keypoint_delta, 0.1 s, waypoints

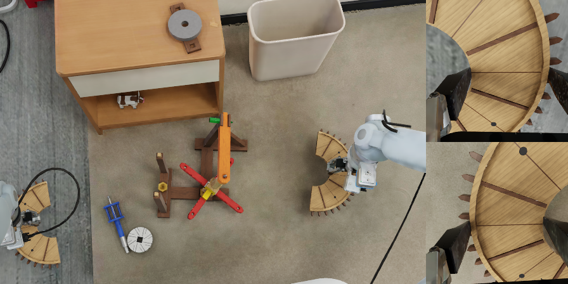R 377 1350 375, -2 100 0, -99 -2 16, 74. L -542 1372 228, -13 99 -4, -95 -14 -27, 74. Camera 1443, 0 94 34, 100 0 0

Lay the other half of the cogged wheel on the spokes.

R418496482439503512519495492 L500500500540505511460494490
